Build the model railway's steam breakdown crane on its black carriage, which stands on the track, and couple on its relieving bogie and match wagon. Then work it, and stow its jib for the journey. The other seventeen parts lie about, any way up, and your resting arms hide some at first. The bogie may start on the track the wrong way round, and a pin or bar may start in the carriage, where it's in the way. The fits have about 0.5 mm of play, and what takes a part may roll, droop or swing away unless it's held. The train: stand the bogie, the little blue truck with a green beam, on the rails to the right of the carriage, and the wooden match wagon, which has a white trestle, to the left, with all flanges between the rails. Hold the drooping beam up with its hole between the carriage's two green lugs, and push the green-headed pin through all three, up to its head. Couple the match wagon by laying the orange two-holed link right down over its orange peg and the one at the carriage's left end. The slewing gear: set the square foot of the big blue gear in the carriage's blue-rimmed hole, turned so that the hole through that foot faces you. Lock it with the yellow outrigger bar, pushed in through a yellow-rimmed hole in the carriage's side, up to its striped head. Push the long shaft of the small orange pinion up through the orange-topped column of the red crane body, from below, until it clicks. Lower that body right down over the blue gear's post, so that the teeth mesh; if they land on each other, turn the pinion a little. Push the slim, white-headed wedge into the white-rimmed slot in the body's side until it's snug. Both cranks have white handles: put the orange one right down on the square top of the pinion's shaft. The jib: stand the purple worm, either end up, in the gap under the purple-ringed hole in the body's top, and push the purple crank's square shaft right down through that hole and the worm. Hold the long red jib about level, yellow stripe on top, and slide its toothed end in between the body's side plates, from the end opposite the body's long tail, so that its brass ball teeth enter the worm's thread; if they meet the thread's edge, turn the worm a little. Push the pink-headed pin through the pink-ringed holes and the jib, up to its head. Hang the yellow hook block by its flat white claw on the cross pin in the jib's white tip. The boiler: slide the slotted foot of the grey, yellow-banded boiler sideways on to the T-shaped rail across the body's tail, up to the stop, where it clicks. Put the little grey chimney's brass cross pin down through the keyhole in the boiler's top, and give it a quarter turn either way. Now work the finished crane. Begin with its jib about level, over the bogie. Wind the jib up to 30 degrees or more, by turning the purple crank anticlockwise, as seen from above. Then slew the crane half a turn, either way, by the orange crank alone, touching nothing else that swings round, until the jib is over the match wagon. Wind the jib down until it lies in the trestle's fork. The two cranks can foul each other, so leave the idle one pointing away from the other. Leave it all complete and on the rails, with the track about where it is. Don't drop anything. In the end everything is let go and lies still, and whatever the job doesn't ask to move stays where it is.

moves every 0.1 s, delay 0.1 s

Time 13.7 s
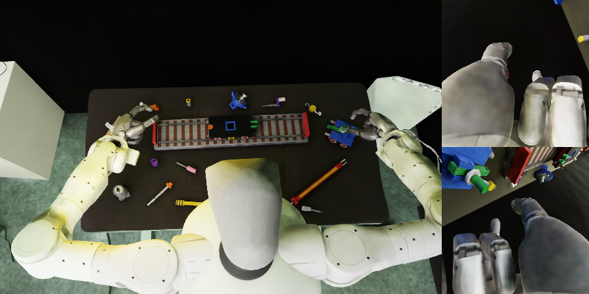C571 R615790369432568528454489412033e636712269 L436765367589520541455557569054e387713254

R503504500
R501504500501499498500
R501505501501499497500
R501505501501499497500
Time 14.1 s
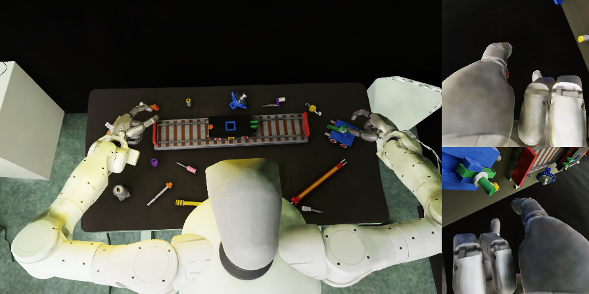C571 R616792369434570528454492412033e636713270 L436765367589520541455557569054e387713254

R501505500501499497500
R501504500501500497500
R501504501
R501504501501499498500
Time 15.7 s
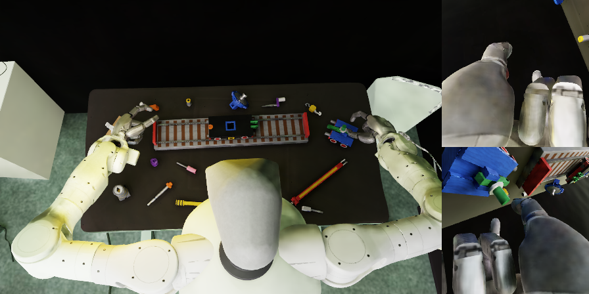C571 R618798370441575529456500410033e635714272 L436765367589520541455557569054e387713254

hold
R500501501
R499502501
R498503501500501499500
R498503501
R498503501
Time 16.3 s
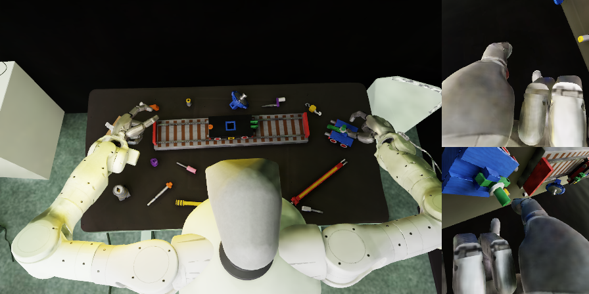C571 R617799370442576530455500411033e635714273 L436765367589520541455557569054e387713254

R498503501
R498503501
R498503501
R499503501
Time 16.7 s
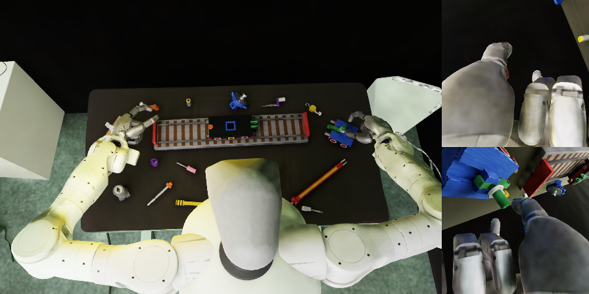C571 R616800370442576529455500411033e634715274 L436765367589520541455557569054e387713254

R499503501
R498503501
R498503501
R499503501
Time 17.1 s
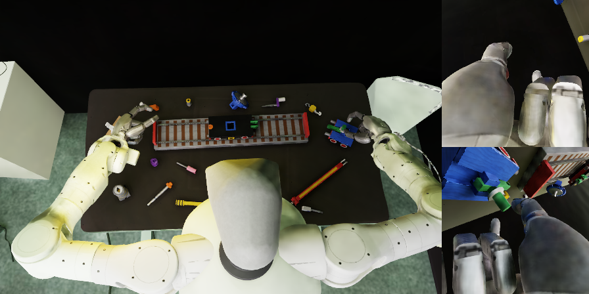C571 R615801371442576529455500411033e634715275 L436765367589520541455557569054e387713254

R499503502
R498503502
R498503501
R498503501
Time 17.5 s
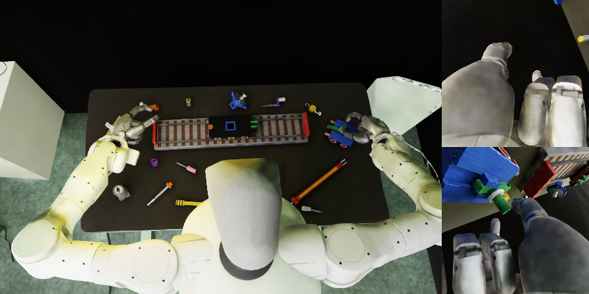C571 R614802371442576529455500411033e634716276 L436765367589520541455557569054e387713254

R498503501
R498503501
R499503501
R499503501
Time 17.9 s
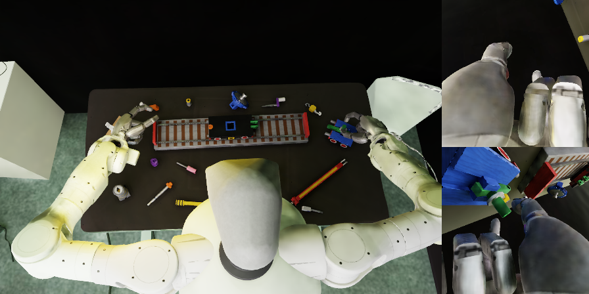C571 R614803372442576529455500411033e633717276 L436765367589520541455557569054e387713254

R499503501
R499503501
R498502501
hold
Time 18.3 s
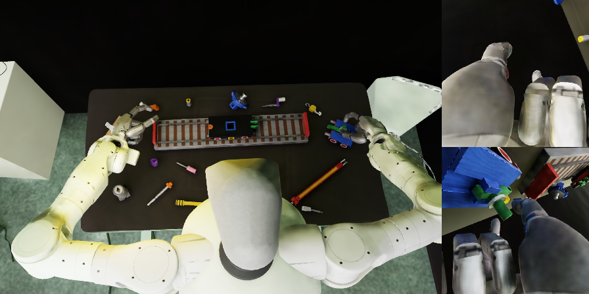C571 R613804372442576530455500411033e633717277 L436765367589520541455557569054e387713254

hold
hold
hold
R500501500500500499474
R500501500500500499474
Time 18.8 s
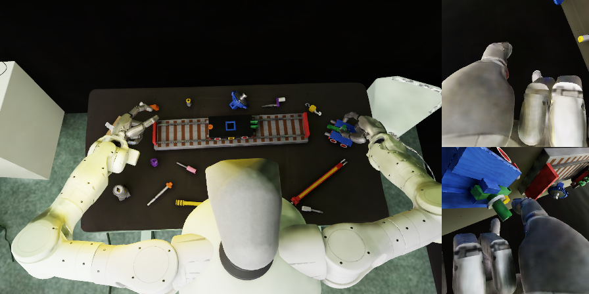C571 R613804372442576530455501411014e633717277 L436765367589520541455557569054e387713254

R500500500500500500493
hold
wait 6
R500494500 L500498499501503502500
R501488500 L500497499503505503500
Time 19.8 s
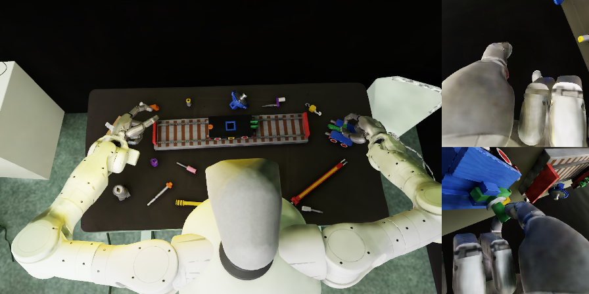C571 R613804372442576529455500411012e633717276 L436765366589521540456556570054e387713255

R502485500 L500496500504506503500
R501485500 L501495500504507503500
R501488500 L501495500504505503500
R498488500500499500491 L502497499503504502500
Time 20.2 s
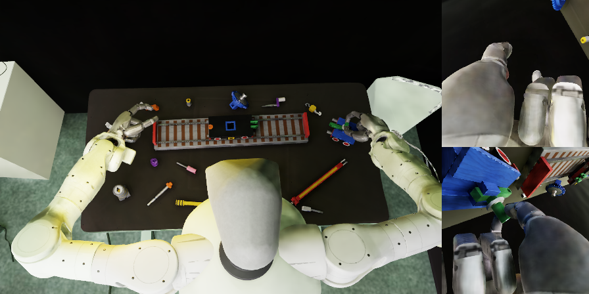C571 R613798372442576529455500411012e634714274 L436763366591524533459550576054e387713255

R495487500500498500491 L502498498503504502500
R495487501500497500491 L502498499503504502500
R495487500500497500491 L501498499503504502500
R494486500500497500491 L502498499503504502500
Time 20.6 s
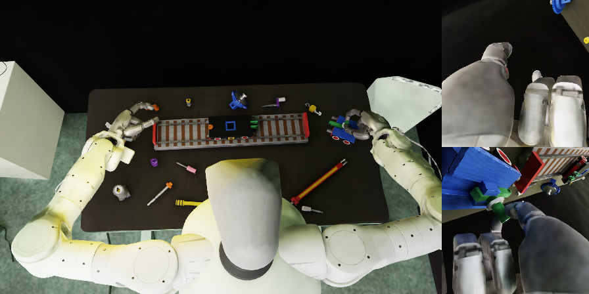C571 R611793371441576527459500409012e635713272 L437762366592525529462546581054e387713255

R494487500500497500491 L502498499503504502500
R494487500500497500491 L502498499502504502500
R496490500 L501498499502503501500
R494492501501498500491 L502499499502503501495
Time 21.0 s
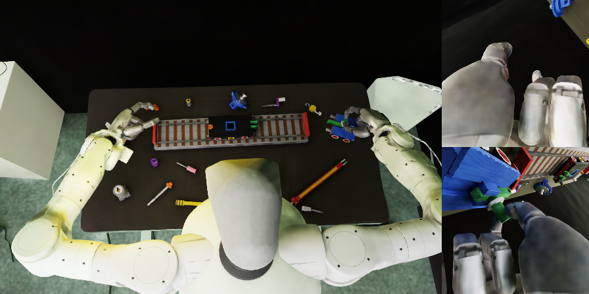C571 R608788371440576524463500407012e636712270 L437762365593527525465542584054e387713256

R489493502501497500491 L503500498502504502495
R487493502500497500491 L503499498503504502500
R488493502500497500491 L502499498503503502500
R488493502500497500491 L502500497502504502500
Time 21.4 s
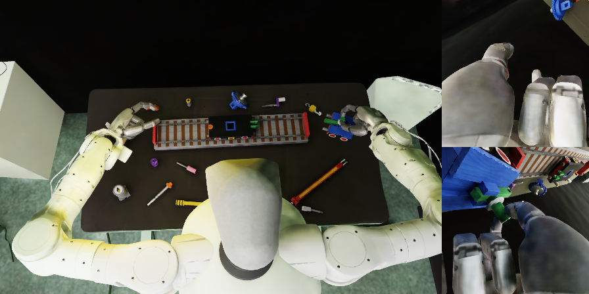C571 R604785371439576522467500406012e636711270 L438761364593529521468538587050e387713256

R487493502500497500491 L503500497502504502500
R487493502500497500491 L503499498503504502500
R489494502 L503499498503504501500
R488496502500498500491 L503500498502503501500
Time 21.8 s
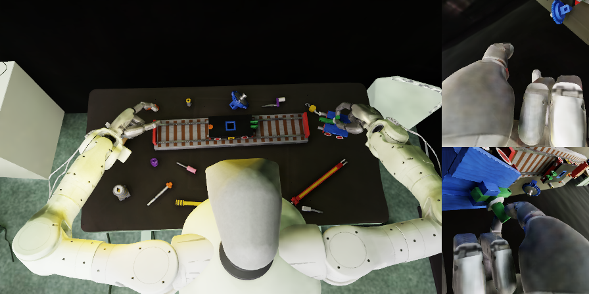C571 R598783372438576519470500405012e636711270 L440761363594531517473534590050e387713256

R486497502500497500491 L503501497502503502500
R486496502 L503501497503504502500
R486496502501498500491 L504500497503504502500
R486497502501497500491 L504501497502504502500
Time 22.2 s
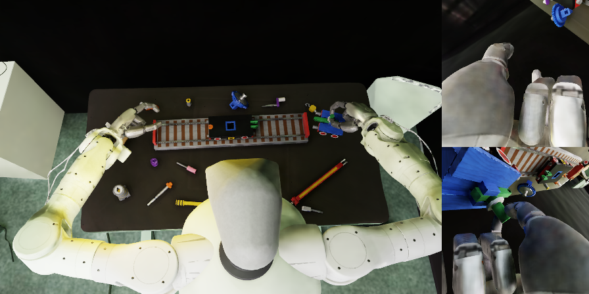C571 R593782372438576517474500404012e635711272 L441762362593534513476530592050e387713257

R486496502500497500491 L504501497502504502500
R486496502 L503500497503504502500
R488497502500498500491 L503500497502504501500
R488498503500497500491 L503501497502504501500
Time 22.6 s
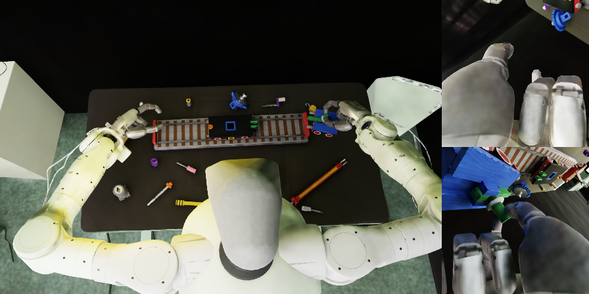C571 R587780373437576515477500403012e635711273 L442762361593536509481527595050e388713257

R486498503 L504502497503504502500
R485499502501498500491 L504502497503503502500
R486499502501497500491 L504501496502503502500
R486499502 L504501496502504502500
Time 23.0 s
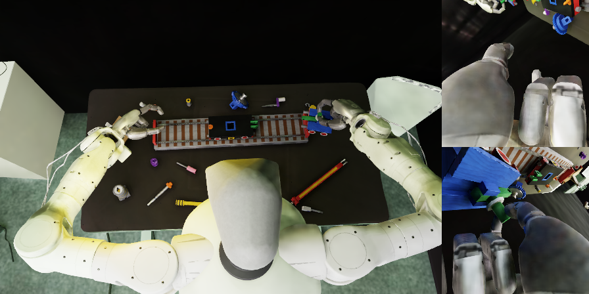C571 R581780373437576513481500402012e634711276 L444763360592539505485523596050e388714258

R485499502500498500491 L504501496503504502500
R485499503500497500491 L504502497503504502500
R487498503 L504502497502504501500
R488499502500498500491 L504502496502504501500
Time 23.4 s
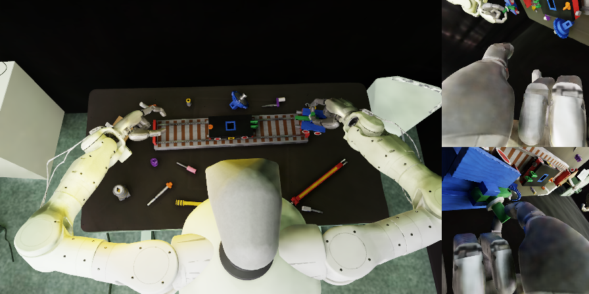C571 R575780374437577511484500401012e633712278 L445763358591541501490519598050e388714258

R486501502500497500491 L504502496502504502500
R485502502 L504502496502503502500
R486502502500498500491 L505502496503504502500
R486501503500497500491 L505503496503504502500
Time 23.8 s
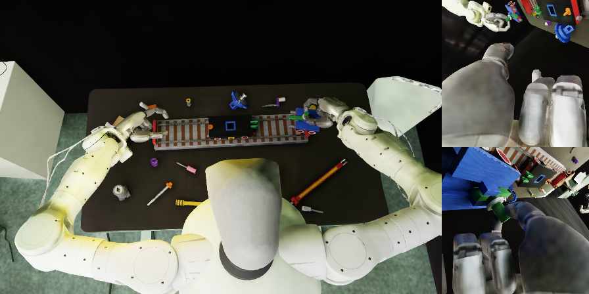C571 R570780374436577508487500401012e632712281 L447764356590544498495515599050e388714259

R486501503500497500491 L505503496502504502500
R486501502500497501491 L504502496502504502500
R487501502 L504502496503503501500
R487502502501498500491 L505503496503503501495
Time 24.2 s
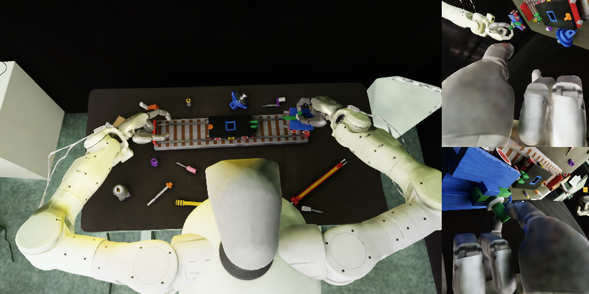C571 R564781375436576505491500400012e630713285 L449765355588547495500512599050e388714260

R487504502501497500491 L505503495502504502495
R487505502 L505503495502504502500
R486505502500497500491 L505503496503504502500
R486504502500497500491 L505503496503504502500
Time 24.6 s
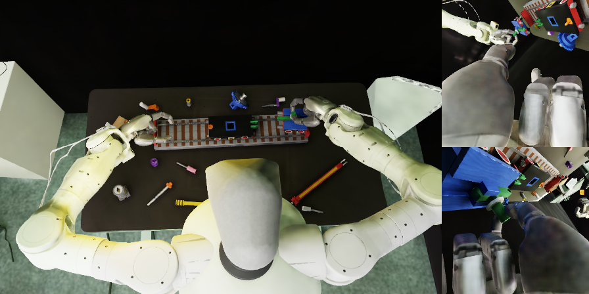C571 R558783376436576504495500400012e628714288 L451767353586550492505508600044e388714260

R486504502500497500491 L505503495502504502500
R487505502500497500491 L505503495502504502500
R488504502 L505503496502503501500
R489507501500498500491 L505503496503503501500
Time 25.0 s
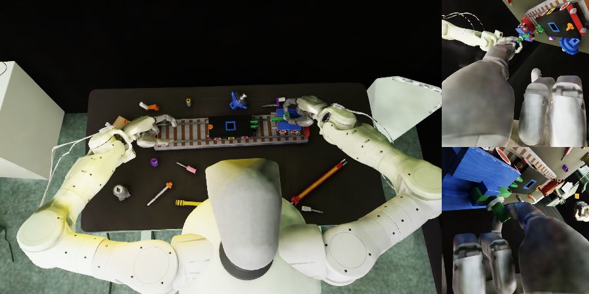C571 R553785376436576501499500400012e625716292 L453768351584553489510506599044e388714261

R491510501500498500491 L505503495503504502500
R491511501500497500491 L506503495502504502500
R490510502 L506504495502504502500
R490510501501498500491 L506504495503504502500
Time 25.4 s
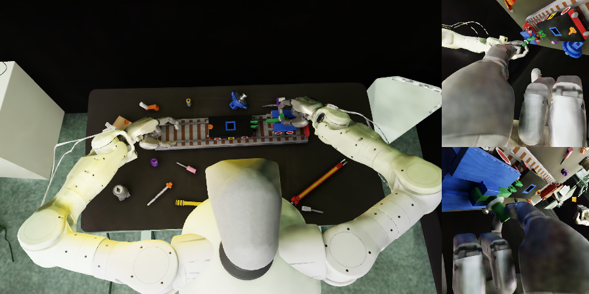C571 R549789376436577498502500400012e623718295 L455770349582556486515503599044e389715261

R491511501501497500491 L505504495503504502500
R490511501 L505504495503504502500
R491508501500498500491 L505503496502504501500
R496504501 L507504495503505502500
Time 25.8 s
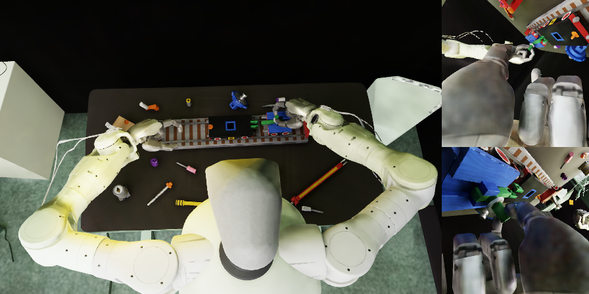C571 R546794376436577497506500400012e620719298 L457771347579559483521499598044e389715262

L508507493504506503500
L509507491504506503500
L509507491504507503500
L508506493503506502500
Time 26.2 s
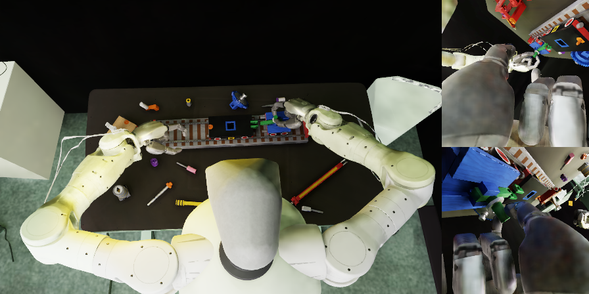C571 R545794377436577497506500400012e620720298 L461774344574564480530495595044e389715264

L508506494503505502500
L508507492504506503500
L509508491504506503500e501506501
L509508492504506503500e501506501
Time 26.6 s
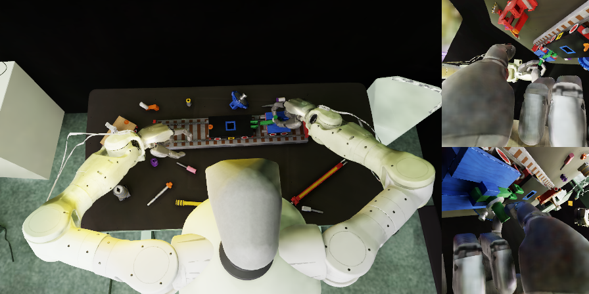C571 R545794377436577496506500400012e620720298 L464777341570568477538492592044e390716265

L508507493503505503500
L508506493504506502495
L508508493504506503495
L509508492504506503500
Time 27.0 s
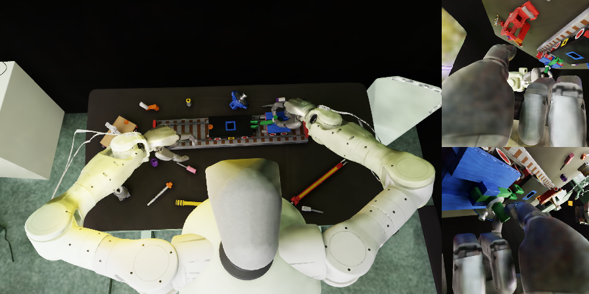C571 R545794377436577496506500400012e620720298 L467780338564572475546489588039e390718266

L509508492504506503500
L508507493504506503500
L508507493504506503500
L508508492504506503500
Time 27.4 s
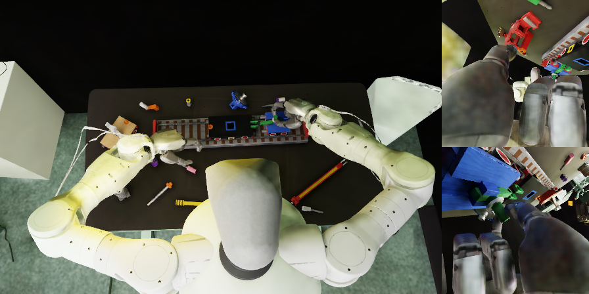C571 R545794377436577496506500400012e620720298 L471783335558577474554487583039e391718268

L509508492504506503500
L509509493504506503500
L507508494503506502500
L507507493503506502500
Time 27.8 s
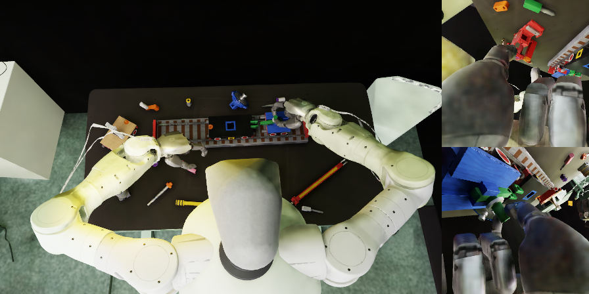C571 R545794377436577496506500400012e620720298 L474787333553581473562485577039e392719270

L508508493504506503500
L509509493504506503500
L509509493504507503500
L507507494503505503500
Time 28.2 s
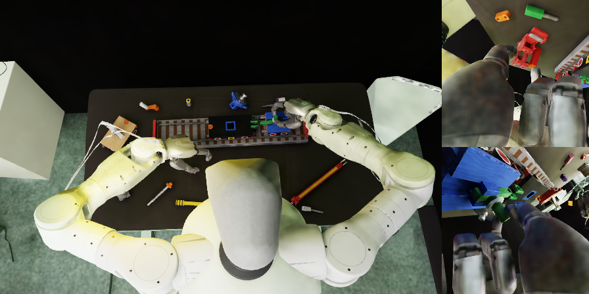C571 R545794377436577496506500400012e620720298 L478791330546585474570484570039e393720272

L507507494504505503500
L507509494505507503500
L508510493504507503500
L508510493504507503500
